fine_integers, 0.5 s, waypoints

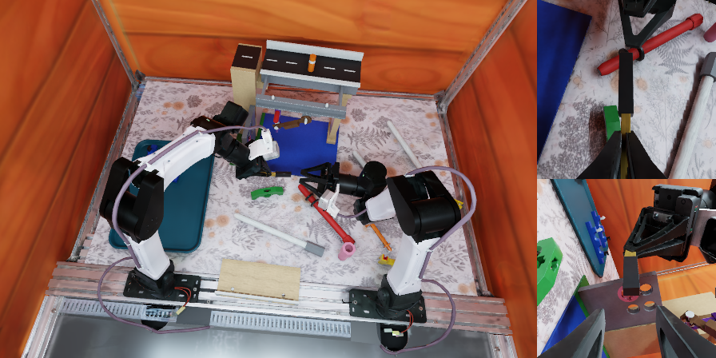R 309 -59 131, 12 99 -1, 23 -2 97, 36. L 307 45 140, -6 -70 -71, -97 -11 19, 6. Camera -135 19 940, 47 2 -88, 8 -100 2
30945,-5904,13052,-3813,-21377,-21562,3614,30720,4513,13984,18794,-15478,5742,563

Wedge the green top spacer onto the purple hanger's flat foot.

31305,-3832,13063,-3868,-21400,-21663,3670,30718,4510,13984,18793,-15479,5741,0
